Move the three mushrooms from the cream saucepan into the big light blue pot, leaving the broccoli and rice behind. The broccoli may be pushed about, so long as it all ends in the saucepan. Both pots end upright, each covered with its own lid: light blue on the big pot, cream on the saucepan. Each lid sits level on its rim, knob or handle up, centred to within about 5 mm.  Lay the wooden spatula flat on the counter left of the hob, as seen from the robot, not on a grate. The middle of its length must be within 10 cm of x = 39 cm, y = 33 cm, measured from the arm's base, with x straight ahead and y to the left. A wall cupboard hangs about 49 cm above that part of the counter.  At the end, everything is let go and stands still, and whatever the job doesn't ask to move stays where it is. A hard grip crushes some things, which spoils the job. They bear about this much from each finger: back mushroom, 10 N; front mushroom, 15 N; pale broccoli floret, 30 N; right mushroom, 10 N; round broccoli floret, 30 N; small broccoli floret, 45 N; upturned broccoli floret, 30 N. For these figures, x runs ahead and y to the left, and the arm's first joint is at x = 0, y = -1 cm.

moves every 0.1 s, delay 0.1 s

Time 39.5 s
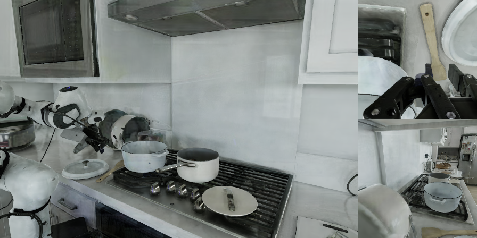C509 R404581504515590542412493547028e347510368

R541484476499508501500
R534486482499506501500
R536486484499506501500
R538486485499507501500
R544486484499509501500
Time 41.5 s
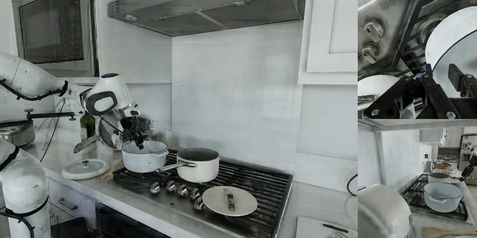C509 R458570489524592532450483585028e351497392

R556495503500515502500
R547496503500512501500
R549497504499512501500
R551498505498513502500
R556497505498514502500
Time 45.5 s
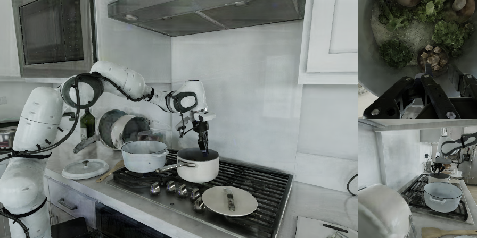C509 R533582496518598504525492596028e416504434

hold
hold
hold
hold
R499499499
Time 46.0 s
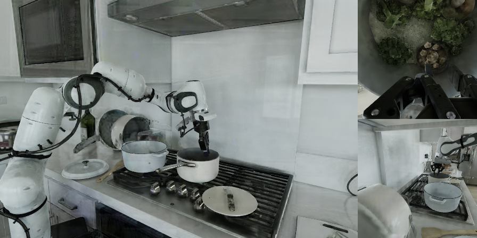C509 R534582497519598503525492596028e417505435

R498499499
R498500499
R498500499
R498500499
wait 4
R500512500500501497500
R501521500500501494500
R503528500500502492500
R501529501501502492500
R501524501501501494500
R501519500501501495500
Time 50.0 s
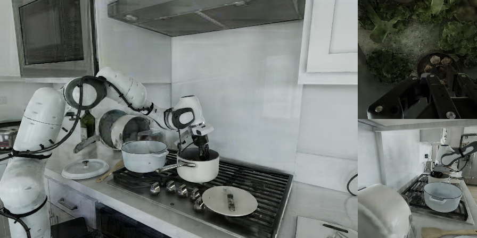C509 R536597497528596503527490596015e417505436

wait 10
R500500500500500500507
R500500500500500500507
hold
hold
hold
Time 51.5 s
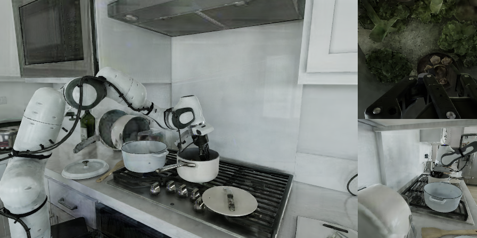C509 R536597497528596503527490596022e417505436

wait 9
R499500500500500500493
R499500500500500500493
R499500500500500500495
hold
hold
hold
hold
hold
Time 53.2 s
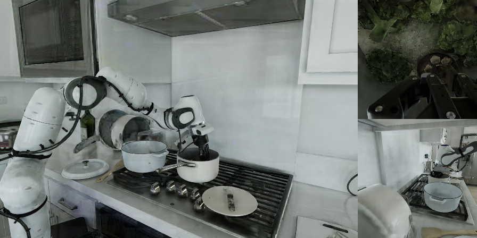C509 R536597497528596503527490596015e417505436

hold
hold
hold
hold
hold
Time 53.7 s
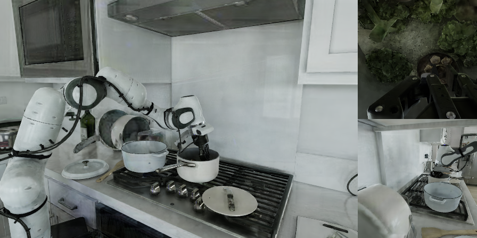C509 R536597497528596503527490596015e417505436

hold
R499500500500500500506
R500500499500500500506
R500500499500500500506
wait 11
R500500500500500500493
R500500499500500500493
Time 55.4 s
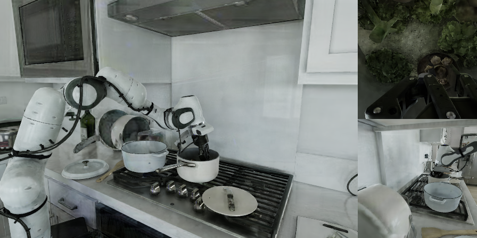C509 R536597497528596503527490596019e417505436

hold
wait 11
R497489500
R494478500
R488461499
R483449499
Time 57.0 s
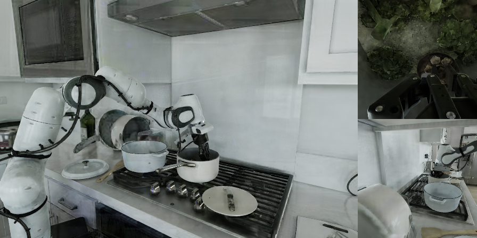C509 R536593496529596503527489596014e415504435

R485458501
R489473503
R494490504
R497501504
R498505504
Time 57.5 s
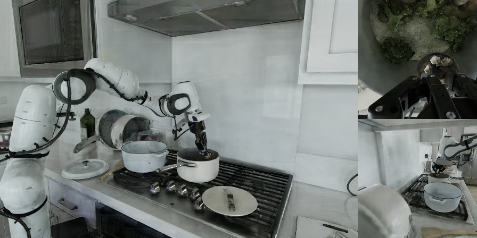C509 R532581495529596503528489596014e411501432

R500504505
R501502504
R502500503
R503499502
R503498502
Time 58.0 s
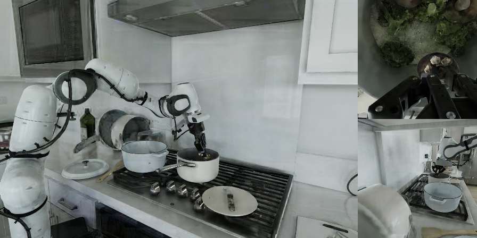C509 R531583496528596502527490596014e411501433

R503498502
R502499502
R501499501
hold
hold
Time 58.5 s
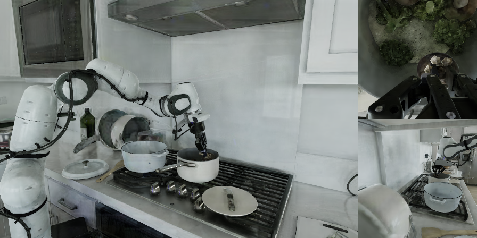C509 R532582496528596502527490596014e411501433

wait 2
R496479500500498505500
R493458501501496509500
R482453505502494512500
R473457509502493513500
R474473507502494511500
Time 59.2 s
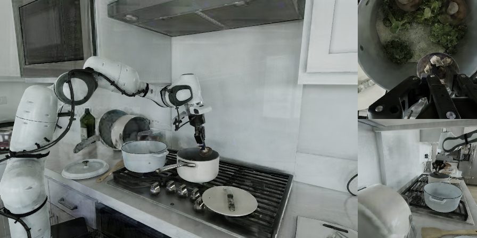C509 R527571497517598504524492597014e411501433

R468486509501494511500
R462495510501495511500
R456498511501494512500
R467498506501496508500
R466497506502496508500
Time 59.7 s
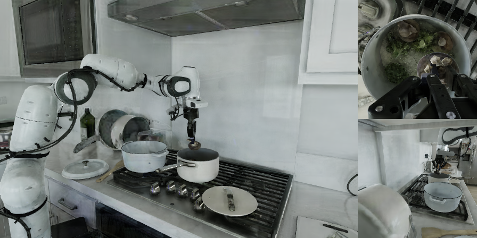C509 R514569503502600506518494598014e411501434

R462496506502496509500
R454497507502495511500
R464497504501496508500
R462498504501496508500
R459499505501496509500
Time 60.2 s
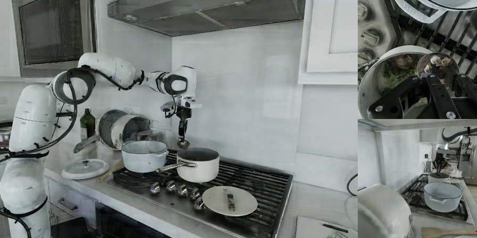C509 R502568507489599507514494599014e409500434

R452499506501496511500
R463499503501497507500
R462499503501497507500
R458500503501496509500
R452500505501496511500
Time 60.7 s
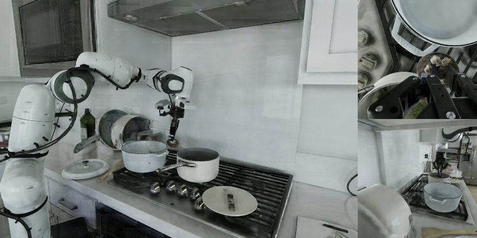C509 R488567512477597507509494599014e408500434

R463501502501497508500
R463501502500497508500
R459501502501497509500
R453501504501496510500
R452510505501496510500
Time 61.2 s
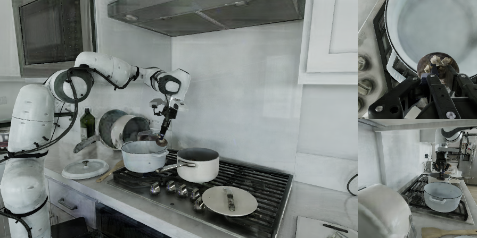C509 R473567516463593507503494600014e406499435

R453517504500497509500
R461520501500498507500
R468529497500499504500
R474536495
R477542495
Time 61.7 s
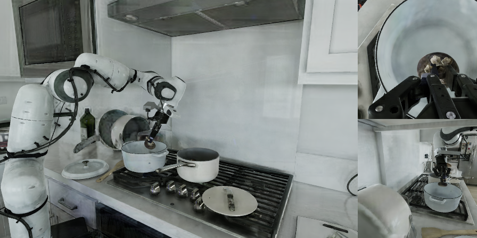C509 R460575519453588505499494600014e405499435

R479543495501502498500
R481540495501502497500
R483534494501502497500
R486527494501502497500
R489521494501502497500
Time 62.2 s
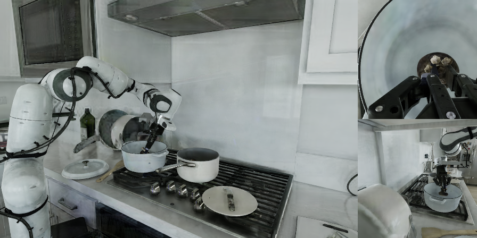C509 R454589520452588504499494600014e403498435

R490517494501502497500
R491514494501502497500
R492512495501502497500
R493511495501502497500
R493510495501502497500
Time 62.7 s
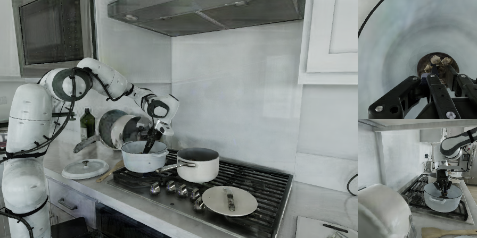C509 R452594520453588504499495600014e403498435

R493510495501502497500
R493509495501502497500
R495507495501502497500
R496504495501502497500
R497502495501502497500
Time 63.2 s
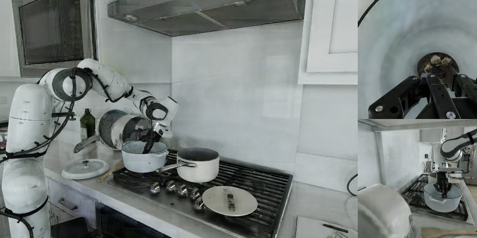C509 R451596520453588504499495600014e402498435

R497502495501502497500
R497502495501502497500
R496502494
R497501495
R498501496
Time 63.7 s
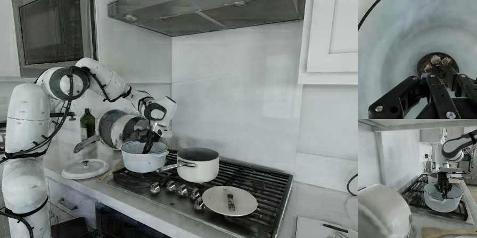C509 R450597519455589505500494600014e401497434

hold
hold
R501501501
R502501502
R502500502
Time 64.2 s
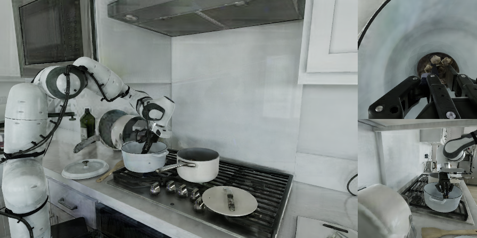C509 R450597518455589506500494600014e399496433

R502500502
R502500502
R502500502
R501500502
R501500502
R501500502
R502500502
R502501501
R501501501
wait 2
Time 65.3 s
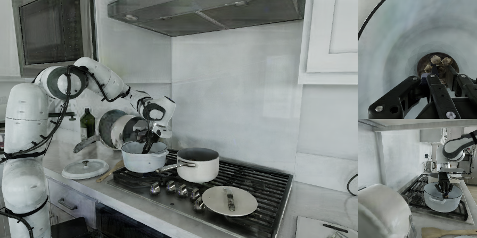C509 R450597519455589506500494600014e400497433

hold
hold
hold
R499499499500500501513
R499499499500500501513
R499499499500500501509
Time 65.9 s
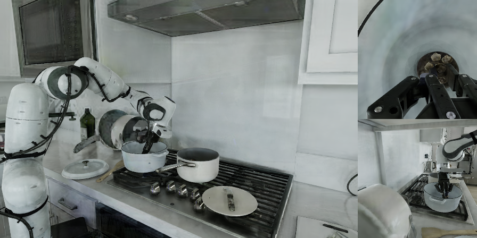C509 R450597519455589506501494600027e400497434

hold
hold
hold
hold
hold
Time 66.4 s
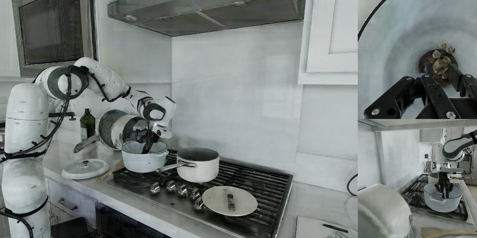C509 R450597519455589506501494600027e400497433

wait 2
R510480499500500499500
R519459497
R529442495499500498500
R535435493498501497500
R541449488496501495500
R545467483495500494500
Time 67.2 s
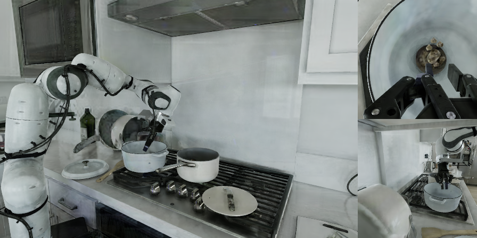C509 R458578518455589508502492600027e402497433

R544483483494500495500
R546495482494500495500
R548500482494500495500
R550502480494499495500
R538501485495498496500
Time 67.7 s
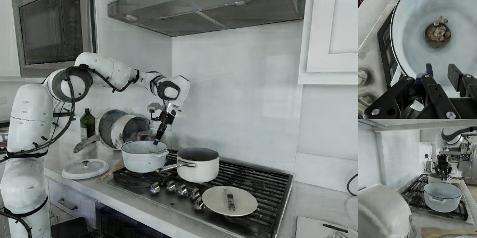C509 R473573511459591505504497600027e407499434

R539500484496498496500
R541499483496497495500
R547498480496497494500
R538498483496497495500
R539499483496497495500
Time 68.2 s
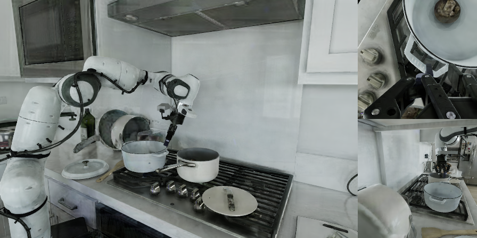C509 R487572505462592502506500600027e414504436

R542499482496497495500
R547498480495497495500
R538499484496497496500
R541501483496497495500
R541503483496497495500
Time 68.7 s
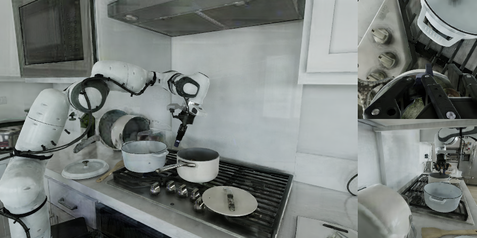C509 R499572500464593500507502600027e421509438

R541503482495497494500
R532502486496497495500
R521509491496497496500
R512514494497497496500
R507517495497496496500
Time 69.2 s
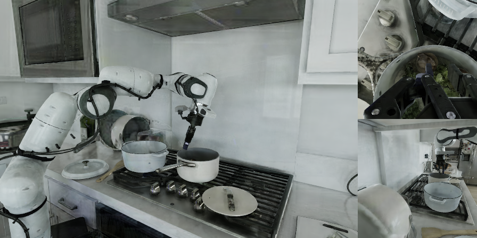C509 R507574496466594498507505600027e426513440

R506517495497496496500
R505516495497496495500
R504514495497497495500
R503513495498497495500
R502512495498497495500
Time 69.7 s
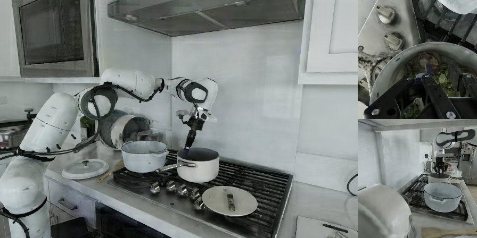C509 R508579496466594497507506600027e427514440

R502511494498497495500
R501509494498497495500
R501505494498496495500
R501502494498496495500
R501499494498496495500
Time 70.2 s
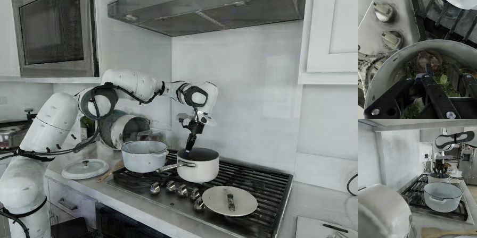C509 R508583496466594497508506600027e426514440

R501499494498496495500
R501499494498496495500
R499499495498497496500
R498500495499498497500
R498501496
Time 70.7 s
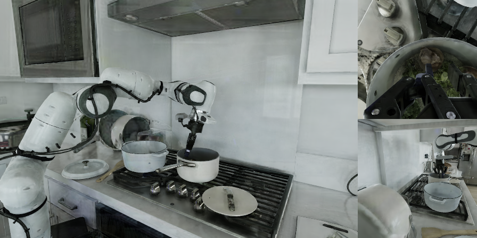C509 R509582495471595494505507600027e425512440

R499502497
R500502499
R501502500
R501501502
R501500502
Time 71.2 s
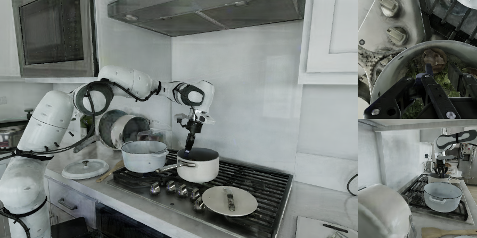C509 R508583494471596494504508600027e423511439

R501500502
R501500502
R501500502
R501500502
R501500502
R501500502
R501500502
R501500502
R502500502
R502500501
R501500501
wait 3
R497512500
R493521499501499501500
R490526498
R487527497502498501500
R487523496502498501500
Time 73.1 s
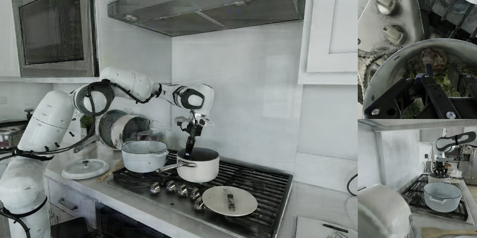C509 R508589494471596494504508600027e423511439

R487517495
R487512495
R487507495
R487506496
R486505496
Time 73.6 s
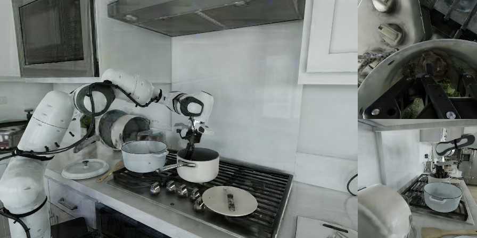C509 R507595494471595494503507600027e423511439

R486505496
R486504495
R487502495
R488499496
R489498496
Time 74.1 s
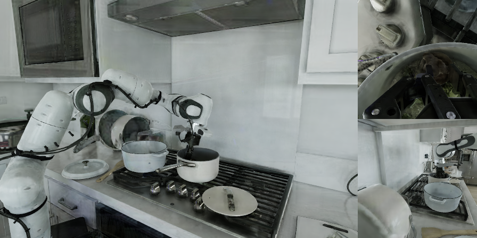C509 R506597494471595494503507600027e423510439

R489498496
R489498496
R490498496
R490498497502500501493
R491499497502500501493
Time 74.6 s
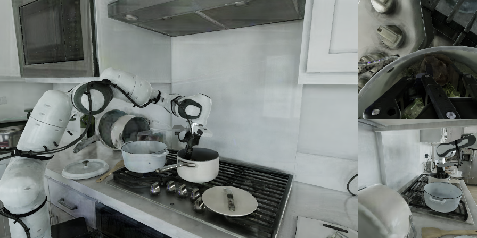C509 R505597494471596495502506600024e422509438

R494501498501500501495
R498502498
R500502499
R502502500
R503501500
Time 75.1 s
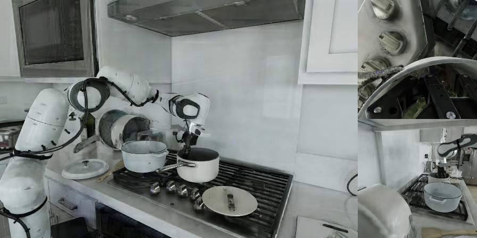C509 R503597493471595495502505600019e420507437

R503500501
R503500501
R502500502
R502500502500500500494
R502500502500500500494
R502500502
R502500502
R502500502
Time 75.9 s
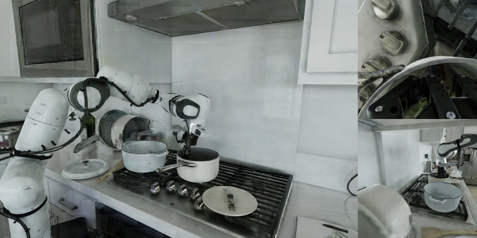C509 R503596493471596496503505600015e420508437

R502500501
hold
hold
hold
hold
hold
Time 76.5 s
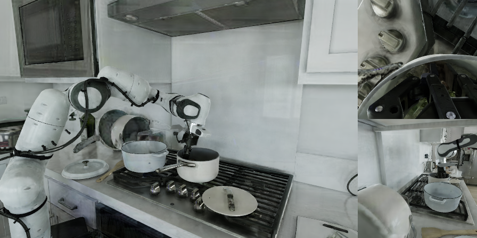C509 R504597493471596496503505600015e420508438

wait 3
R499500499500500500507
R499500499500500500508
R499500499500500500506
hold
hold
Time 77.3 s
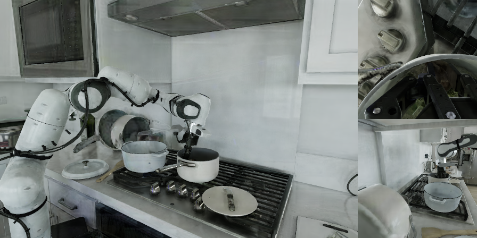C509 R504597493471596496503505600022e420508438

hold
hold
hold
hold
hold
hold
hold
hold
hold
R499500500500500500494
R499500500500500500494
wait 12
R499499500500500500507
R499499500500500500507
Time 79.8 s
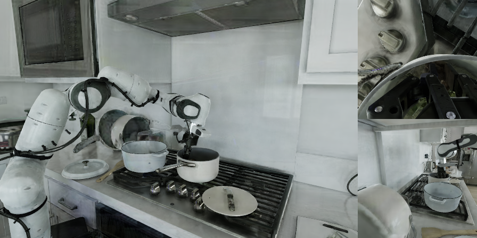C509 R503597493471596496502505600019e420508438

R500500500500500500505
hold
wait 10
R500500500500500500492
R500500500500500500492
R500500500500500500495
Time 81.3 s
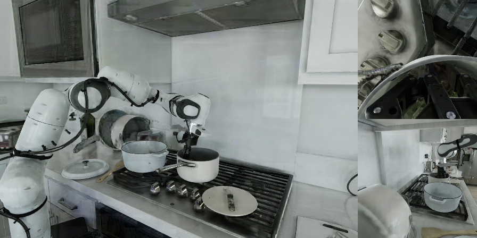C509 R503597493471596496502505600015e420508438

hold
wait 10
R500500500500500500507
R500500500500500500507
hold
hold
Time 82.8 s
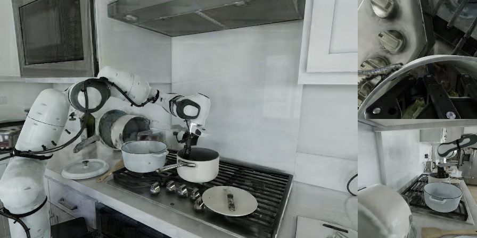C509 R503597493471596496502505600023e420508438

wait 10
R500500500500500500492
R500500500500500500492
R500500500500500500495
hold
hold
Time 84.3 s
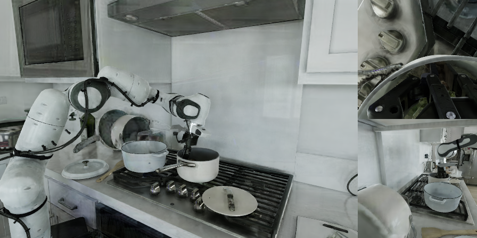C509 R503597493471596496502505600015e420508437

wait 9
R504489500
R507478501
R512461502
R517447502
R515457502
R513474502
R509492503
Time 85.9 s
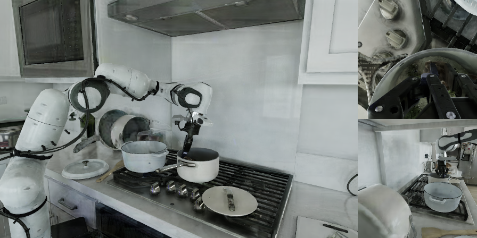C509 R506582493472596497502504600015e421508437

R507502503
R507505503
R506504503
R506502502
R505499502
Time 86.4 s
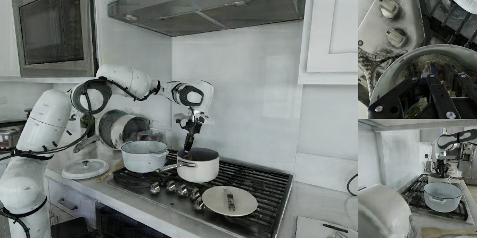C509 R507583494471595496502505600015e422509438

R503497501
R501497500
R499498500
hold
R498500499
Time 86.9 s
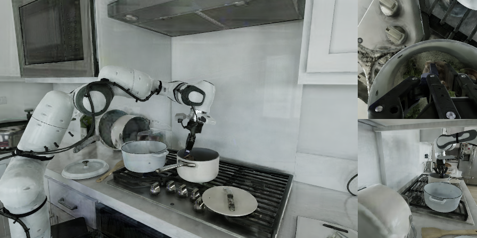C509 R508582494471596496502505600015e423511439

R498500499
R498500499
R498500499
R498500500
R498500500
R498500500
R498500499
R498500499
R498500499
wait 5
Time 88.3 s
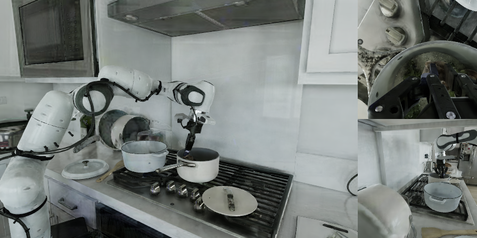C509 R508582494470595496502505600015e423510439

hold
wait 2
R502501500
R502501501
R503480502502502500500
R504459503504504501500
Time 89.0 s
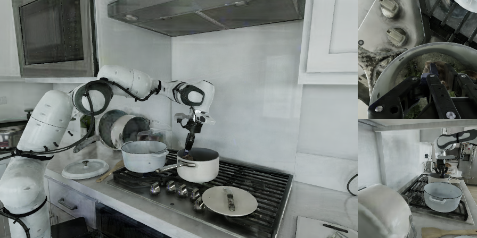C509 R508582494471595496503505600015e422510438

R494451511507506502500
R482452519509508503500
R471468525509508503500
R463484527508508504500
R458496528508507504500
